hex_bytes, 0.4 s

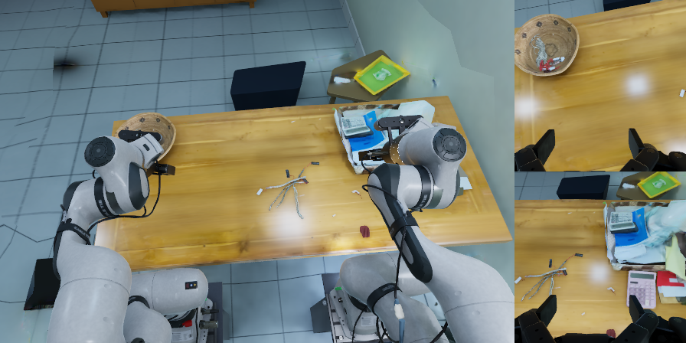R 360 831 509, -4 88 48, 100 1 8, 89. L -345 880 487, 1 93 38, 100 3 -9, 89. Camera 1227, -2 88 48, 100 2 0

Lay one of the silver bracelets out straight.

8008008008008008000008F083BA0877472398F000
